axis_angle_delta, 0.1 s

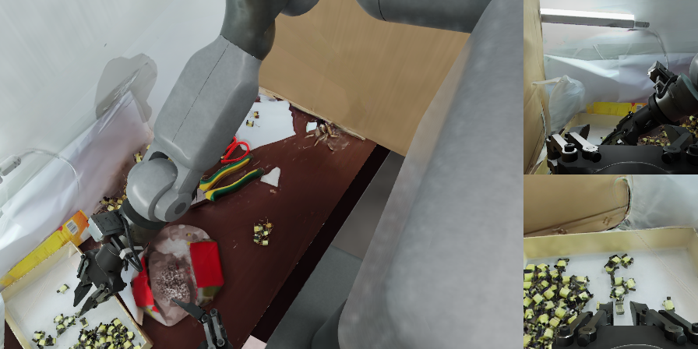R 481 221 32, 28 68 -68, 93 -38 0, 22. L 292 191 218, 94 -15 -31, -16 -99 -2, 89. Camera 122 195 842, 21 -40 -89, -89 -46 0

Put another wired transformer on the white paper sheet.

right position: -0.1 0.0 0.2; rotation: 0.13 -0.94 0.31 0.3; gripper: 2.2
left position: 0.0 0.0 0.0
